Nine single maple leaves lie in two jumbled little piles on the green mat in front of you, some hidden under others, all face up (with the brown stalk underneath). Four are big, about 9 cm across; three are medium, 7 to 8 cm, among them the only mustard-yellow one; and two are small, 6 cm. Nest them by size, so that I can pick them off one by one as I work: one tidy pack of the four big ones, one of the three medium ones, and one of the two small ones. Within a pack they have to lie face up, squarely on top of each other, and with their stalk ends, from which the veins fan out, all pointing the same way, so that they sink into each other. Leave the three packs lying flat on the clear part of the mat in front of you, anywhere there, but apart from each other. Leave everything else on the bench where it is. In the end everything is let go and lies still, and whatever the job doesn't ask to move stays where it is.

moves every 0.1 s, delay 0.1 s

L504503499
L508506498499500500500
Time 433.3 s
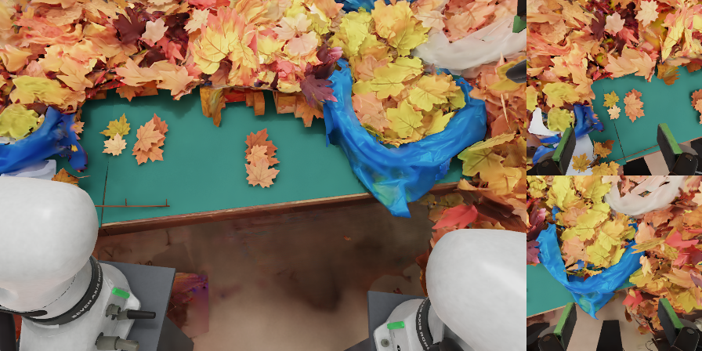C557 R599577357506588548600498490086e568535210 L421577377505588548599502487086e421534226

L521517494497500501500
L533526491496499501500
L551539487494498502500
L563549484493498502500
L572558482492498502500
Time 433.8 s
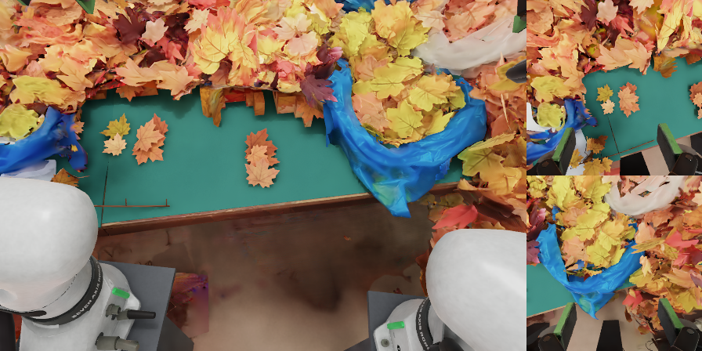C557 R599577357506588548600498490086e568535210 L430586374502590543599504487086e421534227

L575565481491498502500
L577569482490497502500
L578571483489497502500
L580573484488497503500
L582574484487497503500
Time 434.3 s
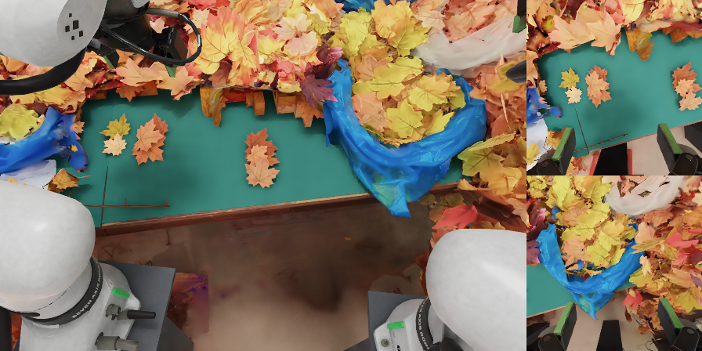C557 R599577357506588548600498490086e568535210 L457609366497594534599508488086e421528233

L584576483487497502500
L587576483486497502500
L588576483485497501500
L587576484485497500500
L576573489486497500500
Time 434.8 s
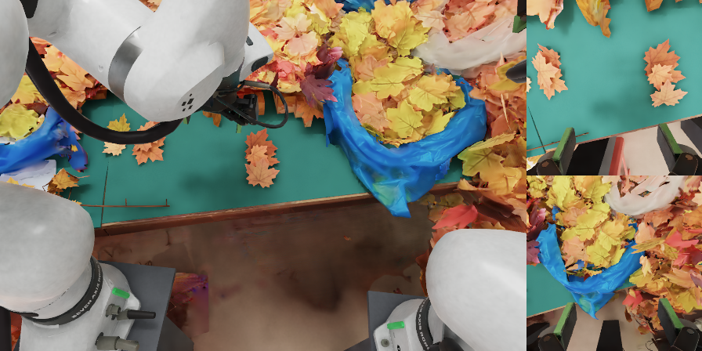C557 R599577357506588548600498490086e568535210 L482635358490597523598513488086e431513259

L569570491487497499500
L555560495489496497500
L545552496490496494500
L534538497491496493500
L524527498493497494500
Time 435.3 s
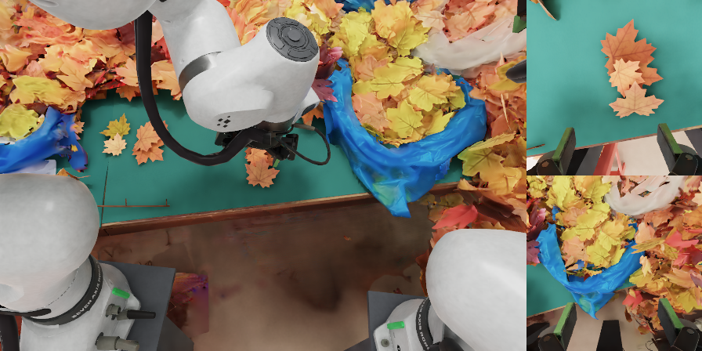C557 R599577357506588548600498490086e568535210 L498657355485598515598517488086e441509298

L517515500495497496500
L513507502498498497500
L510502503
L508500503
L507500503
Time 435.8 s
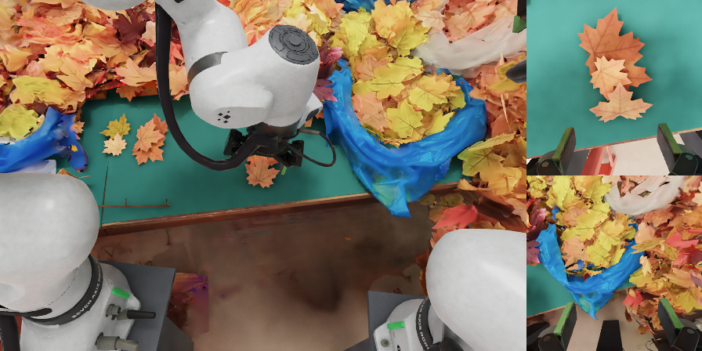C557 R599577357506588548600498490086e568535210 L502662354488599510599513489086e439512312

L507500503
L506500502
L505501501
L503501500
L502501500
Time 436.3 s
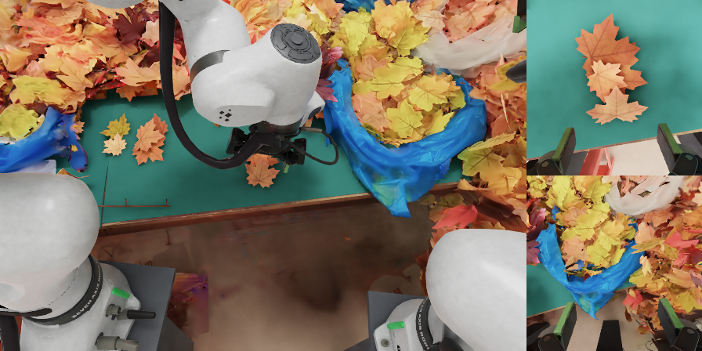C557 R599577357506588548600498490086e568535210 L503662355489599510599512490086e439512313

hold
hold
hold
hold
hold
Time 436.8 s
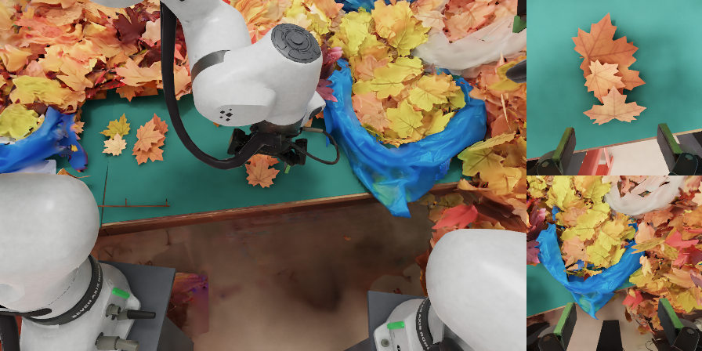C557 R599577357506588548600498490086e568535210 L504662355490599510599511490086e439513315

L499507501
L499514501500500501500
L499520500
L501525498
L502524497
L502523497
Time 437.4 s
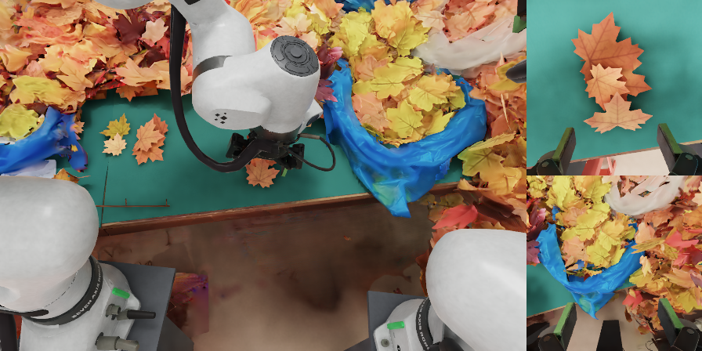C557 R599577357506588548600498490086e568535210 L502667355488599511599513490086e440515319

L502516497
L501511497
L502505498
L502502499
L503500500
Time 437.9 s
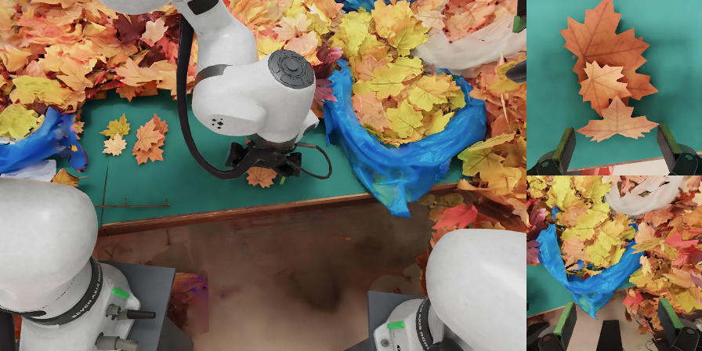C557 R599577357506588548600498490086e568535210 L502673354488599509599513490086e441518326

L503499501
L502499501
L502499501
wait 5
L500500500500500501470
L500500500500500501470
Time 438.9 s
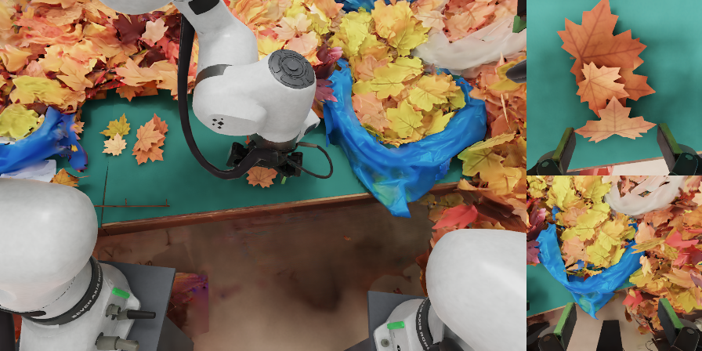C557 R599577357506588548600498490086e568535210 L502673354489599510599512490084e441518326

L500500500500500501473
L499500499500500501481
L499494499500500501483
L499488499500500501484
L496476499499499500484
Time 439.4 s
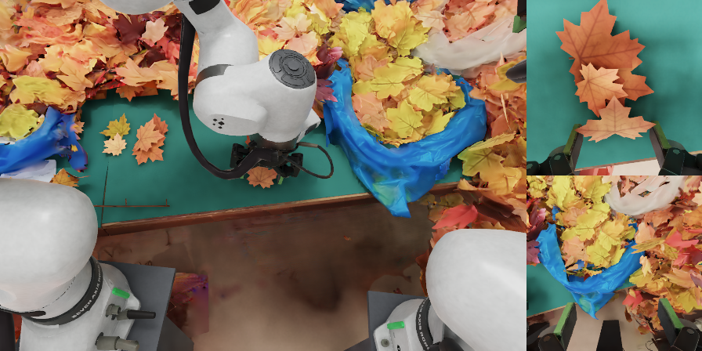C557 R599577357506588548600498490086e568535210 L503672354489599510599512490072e441518325

L493465500499499500490
L472467503496492498490
L450474503493485497490
L432494503490479497490
L423512503488476496490
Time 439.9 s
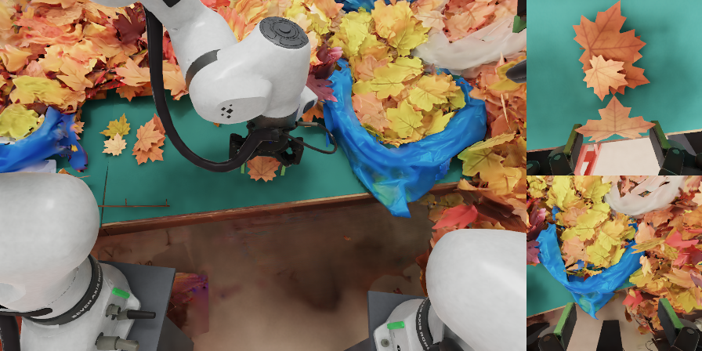C557 R599577357506588548600498490086e568535210 L501664354494600498600506501072e438513317

L433519503489478496490
L448520501490482496490
L469517500494489497490
L486515497496494497490
L494513494498498498490
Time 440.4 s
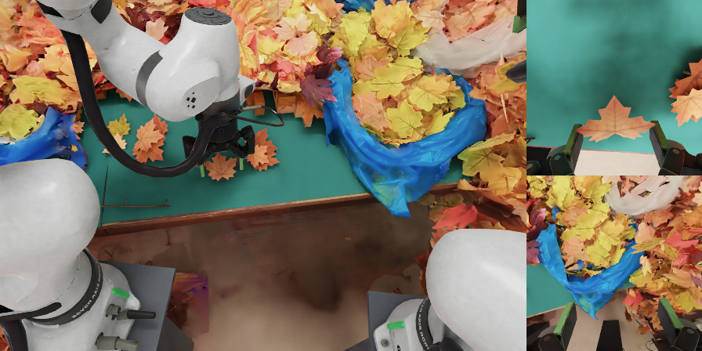C557 R599577357506588548600498490086e568535210 L481669356499599485597505525072e433512315

L495512492
L496508493
L496505494
L496503496
L496502497
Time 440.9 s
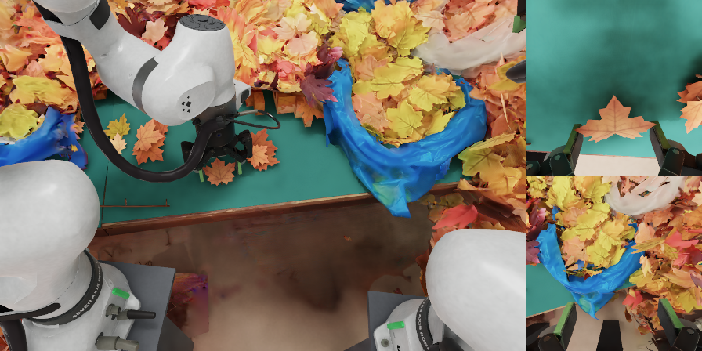C557 R599577357506588548600498490086e568535210 L481672355501599483597504525072e431514320

L496502497
L496502497
L496502497
L497501498
L498500499
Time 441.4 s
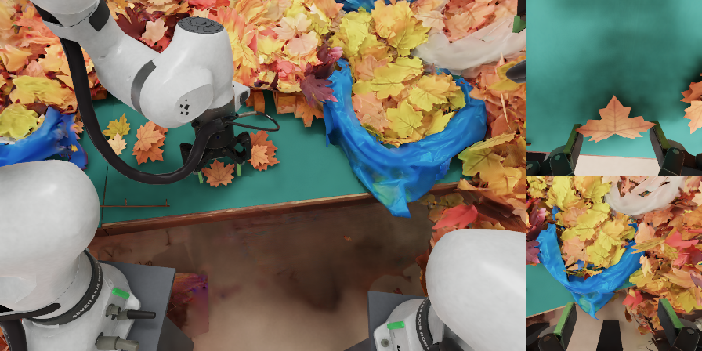C557 R599577357506588548600498490086e568535210 L480673354501599484597504526072e431514320

hold
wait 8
L499501502
L499503502
L499503502
L500503501
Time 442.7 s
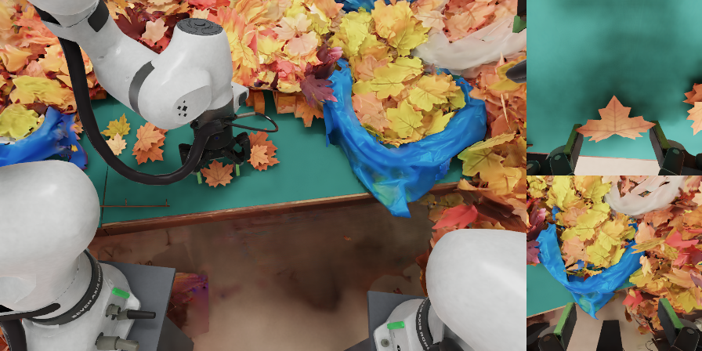C557 R599577357506588548600498490086e568535210 L479673354500599485597504526072e431514320

L502502500499500499514
L502502499499500499514
L502502499499500499514
L502502499499500499506
L502496499
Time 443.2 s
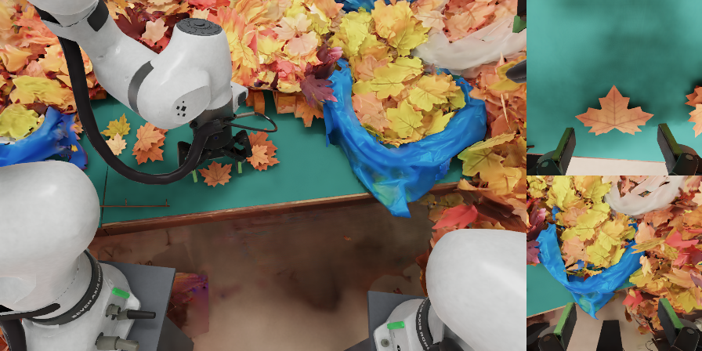C557 R599577357506588548600498490086e568535210 L479673355500599485597504526086e432513319

L502489499
L504476501500498499500
L503465503501496501500
L511464511506482504500
L521467519510468508500
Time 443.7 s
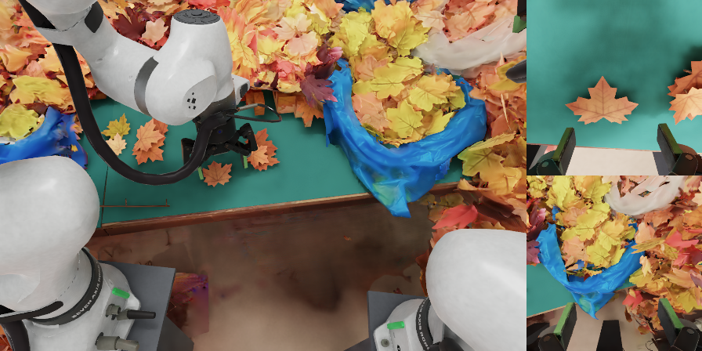C557 R599577357506588548600498490086e568535210 L483668355505599485595500532086e433512314

L533479525513456507491
L544490528514447505491
L545497527513448501485e496510536
L547502527512449498491e497512543
L540505520508459496494e498512541
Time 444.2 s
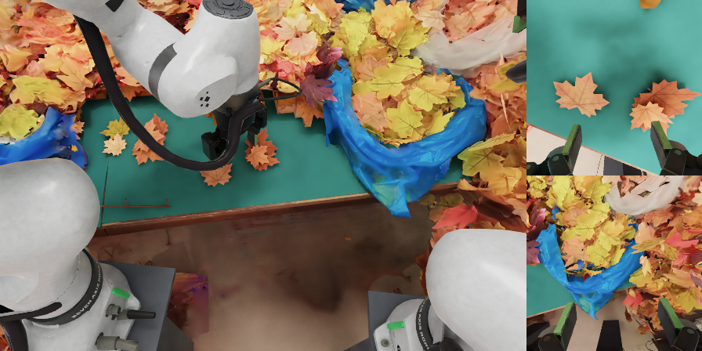C557 R599577357506588548600498490086e568535210 L491661363499600502574499567071e437510307

L532507514504470495500e499511535
L522507508501481496500
L512506504499490497500
L506504504499495499500
L504502504
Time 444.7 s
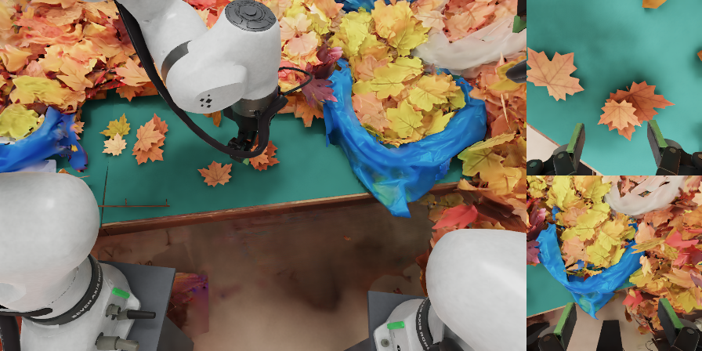C557 R599577357506588548600498490086e568535210 L499662366501600509551492585068e437512314

L505501504
L505501503
L504502502
L502502501
hold
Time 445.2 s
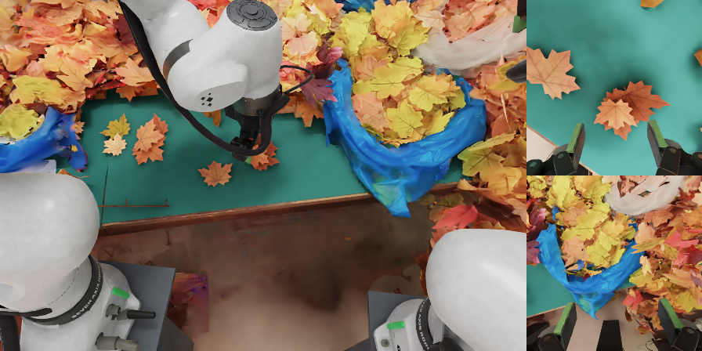C557 R599577357506588548600498490086e568535210 L500662367502600509550492586068e437512315

hold
hold
L498499500
L498499500
L498499500
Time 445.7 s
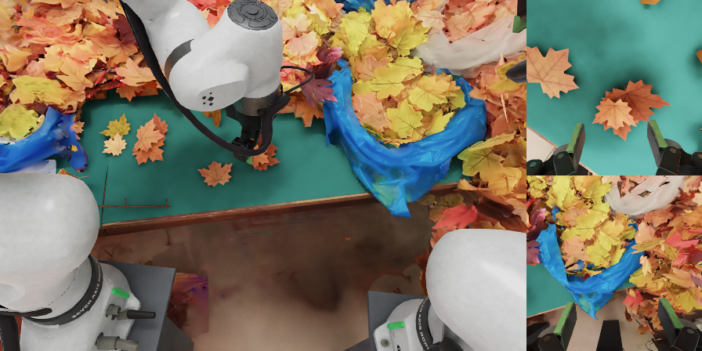C557 R599577357506588548600498490086e568535210 L500662367502600508550492586068e437513316

hold
hold
hold
L501505502
L502512504
L502518504
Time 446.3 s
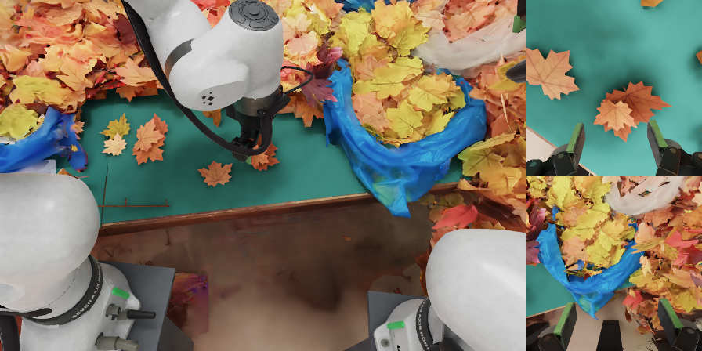C557 R599577357506588548600498490086e568535210 L500663367501600509550492586068e437513317

L504524503
L504525500498499497500
L505524498497499497500
L506518496498499496500
L506512496498500496500
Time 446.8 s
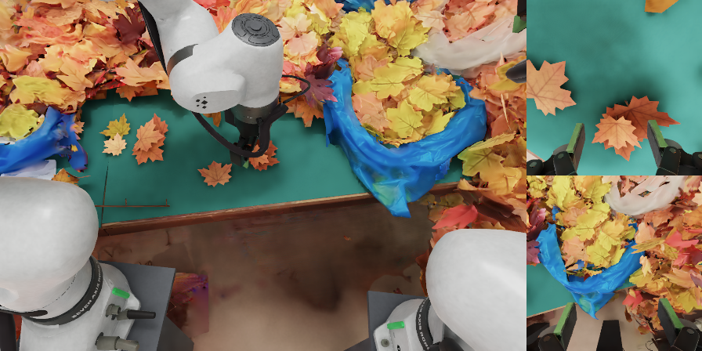C557 R599577357506588548600498490086e568535210 L498669368498600509550493586068e438516324

L507507497499500496500
L507504498499500496500
L507502498500500496500
L507502498500500496500
L507502498500500496500
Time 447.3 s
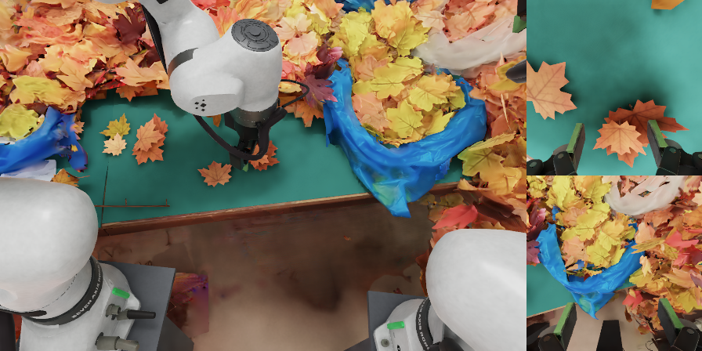C557 R599577357506588548600498490086e568535210 L498671368498600508550494586068e438518326

L507502498499500496500
L505502498499500497500
L503502498
L501501499
hold
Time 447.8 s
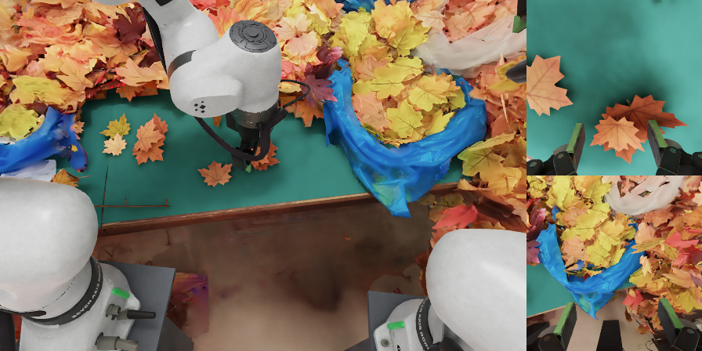C557 R599577357506588548600498490086e568535210 L500672368501600508550493586068e438518327

hold
hold
hold
L499499500500500500469
L499499500500500500469
L499499500500500500473
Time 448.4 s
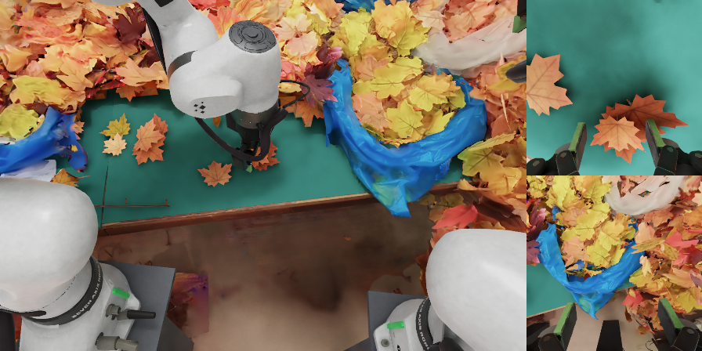C557 R599577357506588548600498490086e568535210 L500672368501600508550493586060e438518327

L499499500500500500481
L499494500500500500482
L499488500500500500483
L502477499500501500483
L504468498500503501490
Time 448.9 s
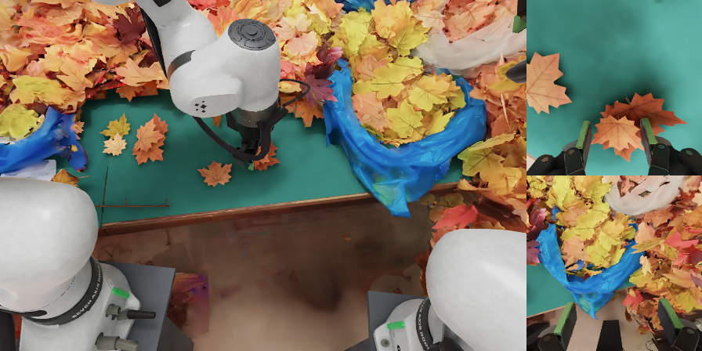C557 R599577357506588548600498490086e568535210 L501671368503600507549493587054e438518326

L519467492498513506490
L532470486495521511490
L550479481492529513490
L564486480489532513490
L562499482487529510490
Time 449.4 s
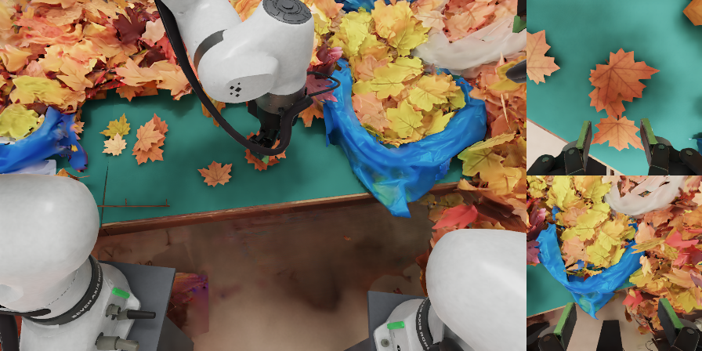C557 R599577357506588548600498490086e568535210 L511661365497600503567500575053e439516323

L556510484486524508490
L535525491489515506490e524535544
L518534498492509504490e521532537
L508534503495504504490
L505528505498503503490
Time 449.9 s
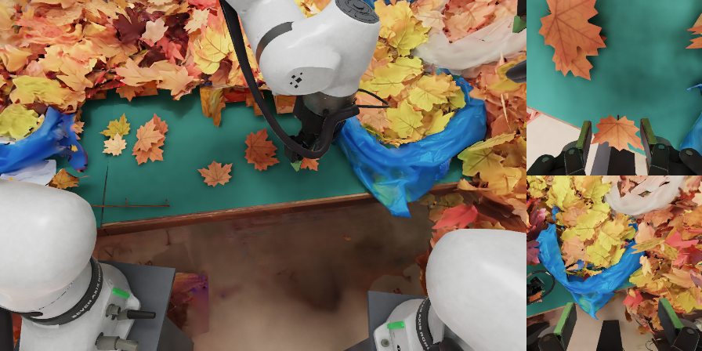C557 R599577357506588548600498490086e568535210 L527664359490599493581512557053e446524334

L506520505499502502490
L506515505
L504512503
L502510501
L502507501
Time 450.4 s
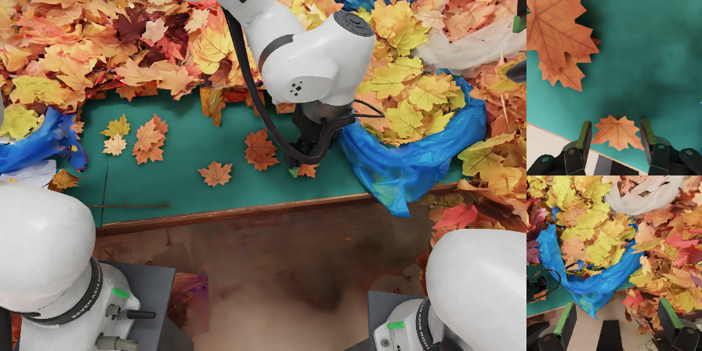C557 R599577357506588548600498490086e568535210 L527671360489599490582515555053e448529339

L503505501
L503504502
L504503502
L504503502
L504503502
L504502502
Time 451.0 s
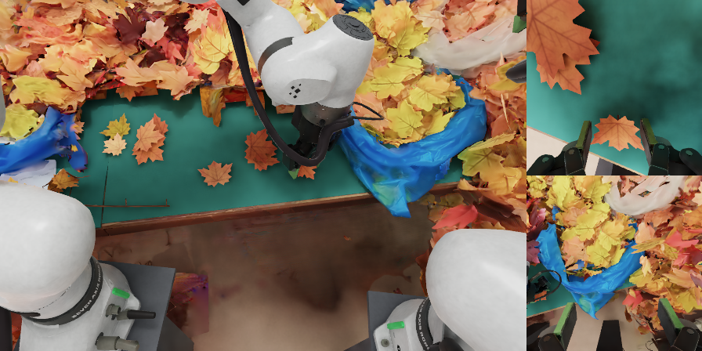C557 R599577357506588548600498490086e568535210 L527672360489599490582515555053e448530340

L503502501
L502501501
hold
hold
hold
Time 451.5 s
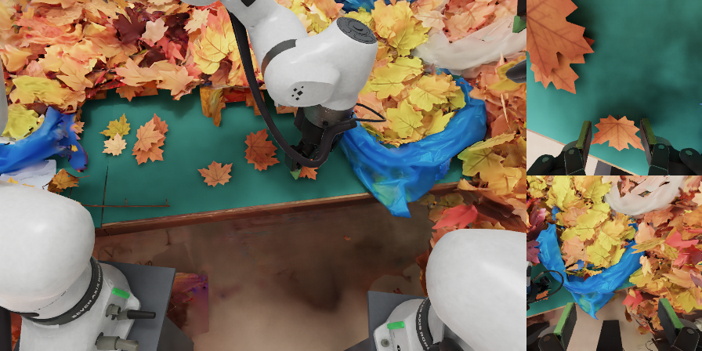C557 R599577357506588548600498490086e568535210 L528673360488599491582515555053e449531340

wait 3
L499502500
L499504499
L499504499
L500503499
L501502500500501500516
L501501500500501500516
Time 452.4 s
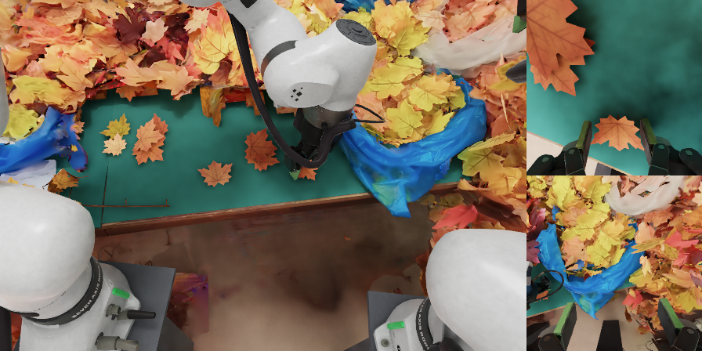C557 R599577357506588548600498490086e568535210 L527674360488599491582515555053e450531340

L501501500500501500516
L501501500500500500508
L500494500
L500487500
L499474499
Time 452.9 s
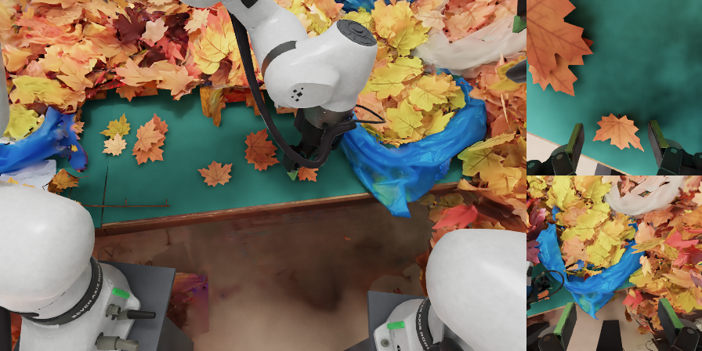C557 R599577357506588548600498490086e568535210 L528674360488599491582515555070e449531340

L496462497
L488458494500499501500
L480459493501498502500
L460470498505485502500
L443481502508473502500
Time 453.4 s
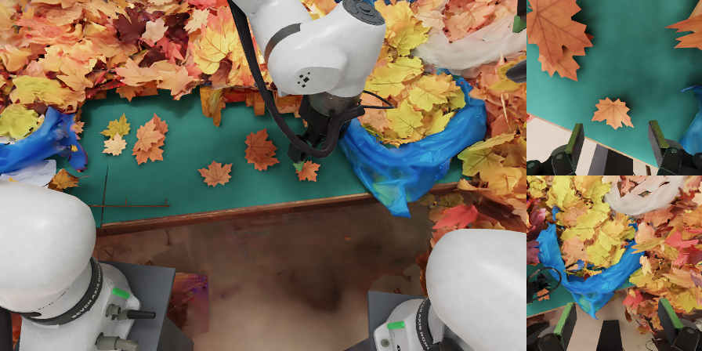C557 R599577357506588548600498490086e568535210 L530665361490599492581512558070e447527336

L431490511512459501506
L425496518515450499506
L426500524516445497514
L429502527517444495510
L443502523514454495507
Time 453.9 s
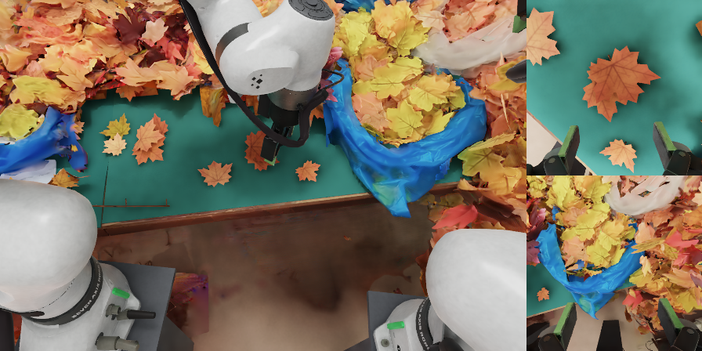C557 R599577357506588548600498490086e568535210 L510664369493600501539502592082e442518326

L457501518512463496500
L475498507507477497500e501491481
L486496500505488498500e503492482
L493494495503495499500
L494492493502497500500
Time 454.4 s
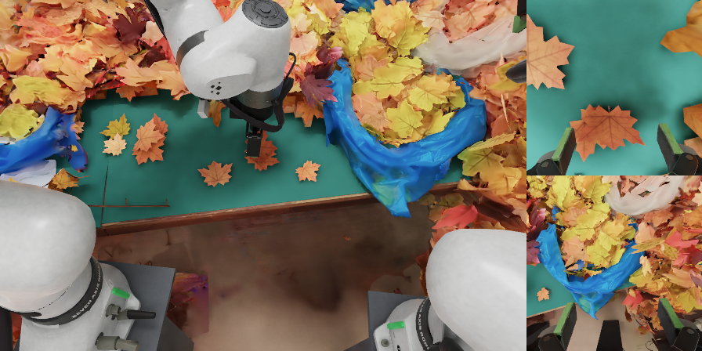C557 R599577357506588548600498490086e568535210 L498667376495599509503491600086e440516323

L493492494502497500500
L491493495
L492494495
L494496496
L497498497
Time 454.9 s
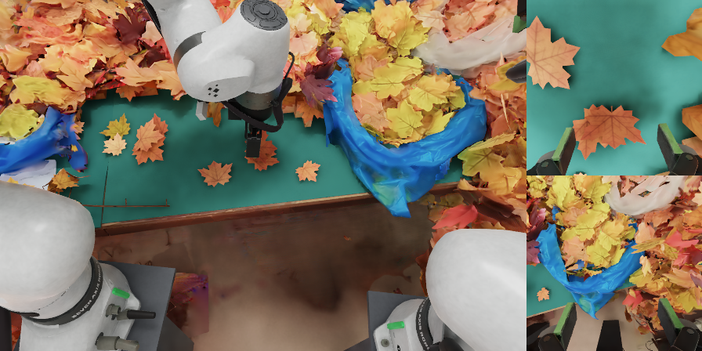C557 R599577357506588548600498490086e568535210 L497665375494599511501489599086e441515320

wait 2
L502502500
L502502501
L502502501
L502502501
L502502501
L502502501
L502502501
L502502501
L503509503
L505516505
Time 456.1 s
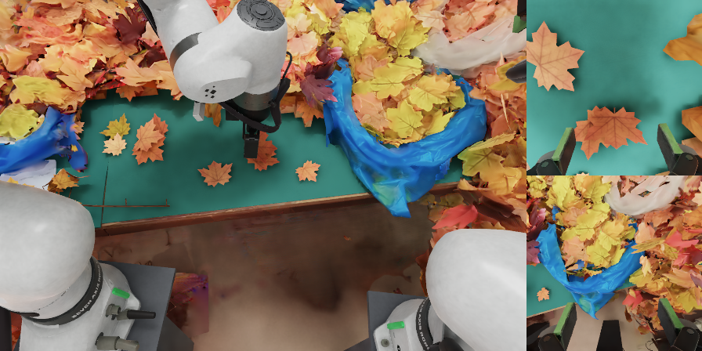C557 R599577357506588548600498490086e568535210 L496664374494599512500488599086e441515319

L505523506
L505527506
L504526505e517514520
L503524504e519513514
L502517502
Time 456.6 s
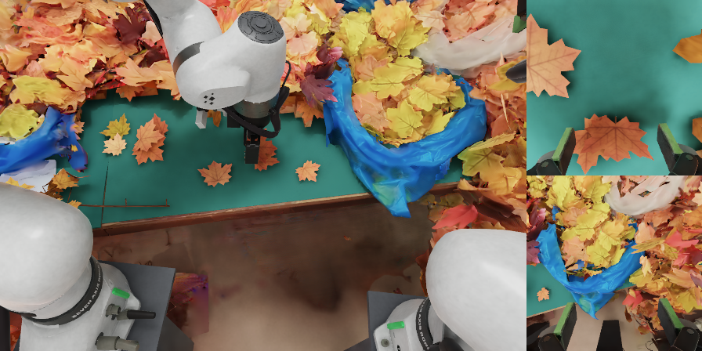C557 R599577357506588548600498490086e568535210 L497672375495599511500489599086e443518324

L501511500
L501505501
L501502503e505501499
L501500504
L501500503
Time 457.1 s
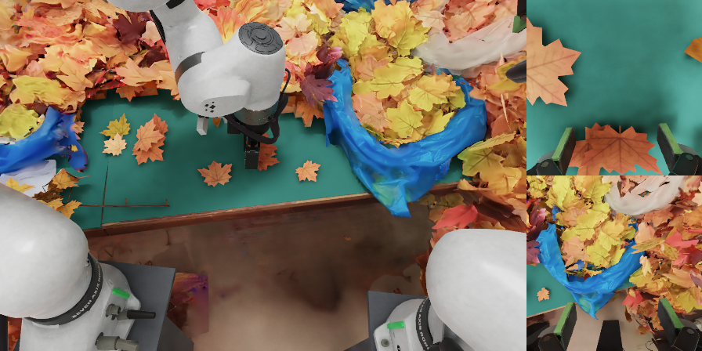C557 R599577357506588548600498490086e568535210 L497675374494599511500489599086e447520326

L502500502
L502499502
L501499502
L501500502
hold
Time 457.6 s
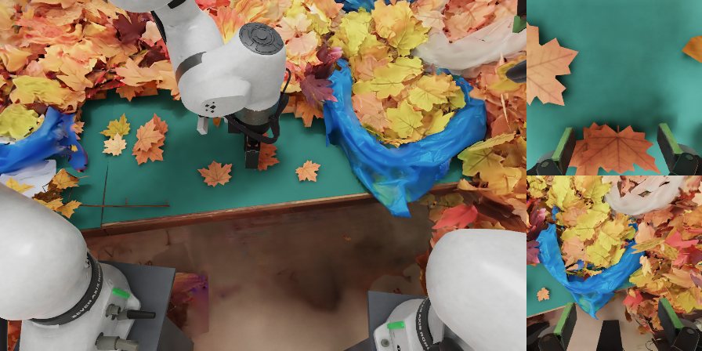C557 R599577357506588548600498490086e568535210 L497675375495599511500489599086e447520325

hold
hold
hold
L500500500500500499470
L500500500500500499470
L499500500500500500473
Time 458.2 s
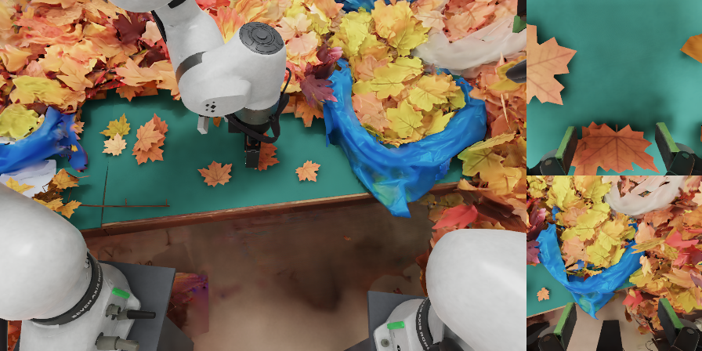C557 R599577357506588548600498490086e568535210 L497675375495599511500489599079e448520325

L499501499499500500481
L499493499499500500482e504495488
L499485499499500500483e501491481
L497469495500501500483
L494454490
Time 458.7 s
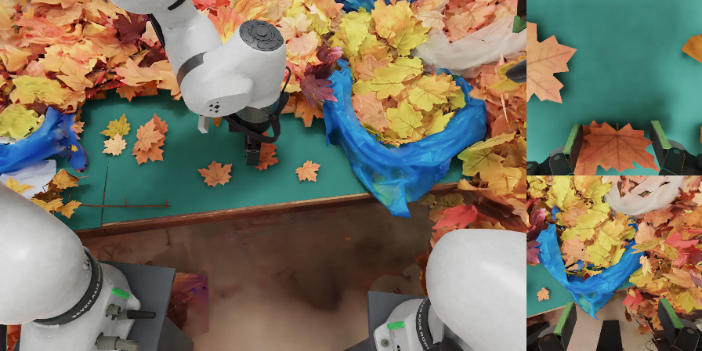C557 R599577357506588548600498490086e568535210 L498674375495599510499490599072e448519323

L474450475499505501490
L454452461496508502490
L433464455494511502490
L418475457493513502490
L412490471492514502490
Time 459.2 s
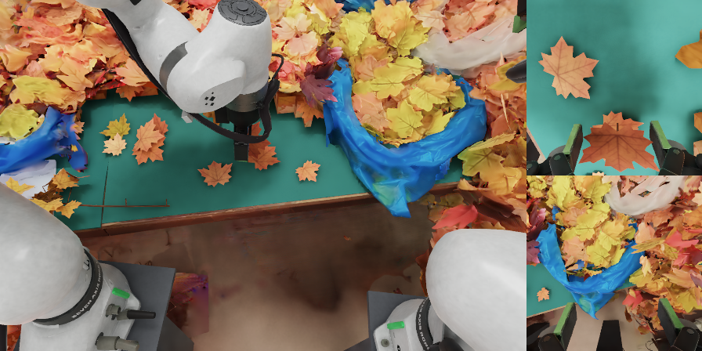C557 R599577357506588548600498490086e568535210 L490663369498600506506494600072e441512310

L412500485491514501490
L419515504491514500490
L426527519491514500490
L446529529492512499490
L465529536493509499490
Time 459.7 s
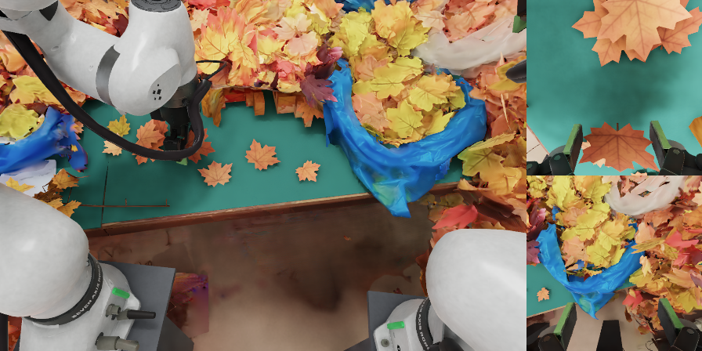C557 R599577357506588548600498490086e568535210 L460665368498600497522503598072e433510306

L485526529496506499490
L497523519497504499490
L501518506498503499490
L501514499
L501508497
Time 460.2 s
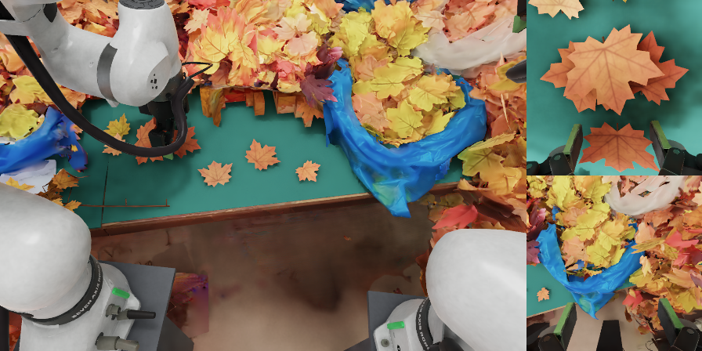C557 R599577357506588548600498490086e568535210 L453673376498600493527508596072e435514319

L501503498
hold
hold
hold
hold
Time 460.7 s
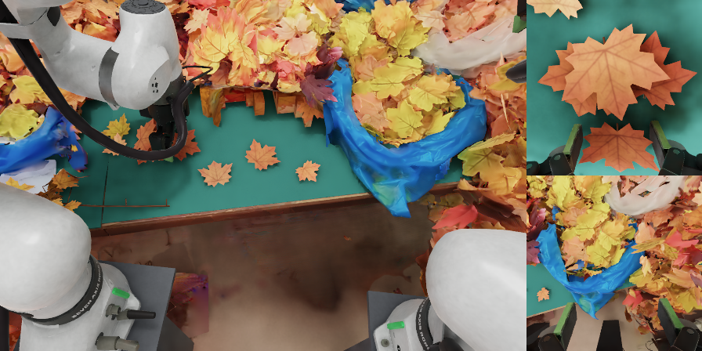C557 R599577357506588548600498490086e568535210 L453675376498600492528508596072e436515321

hold
hold
hold
hold
hold
